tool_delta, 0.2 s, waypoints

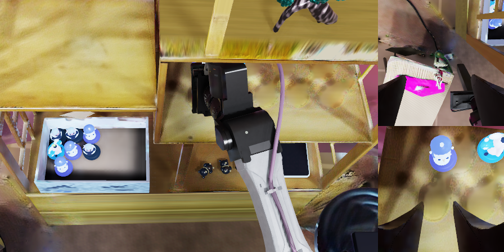R 114 820 483, -13 58 81, 99 0 16, 39. L -410 858 376, 2 89 45, 100 -3 1, 87. Camera 1166, 8 90 44, 100 -9 0

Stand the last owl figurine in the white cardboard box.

R510506521504490496499 L500500500500500500501
